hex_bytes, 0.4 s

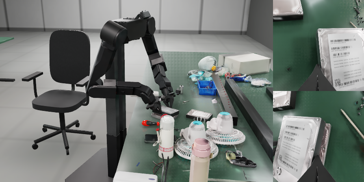R 152 779 1740, 57 82 4, -42 34 -84, 0. L 224 790 1826, 18 82 -54, -69 -29 -67, 0. Base. Camera 828, 0 34 94, 100 0 0

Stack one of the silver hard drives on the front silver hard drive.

8178557E481D81C80EFFF7FB7717CD7FB80D7FEFFF800800803
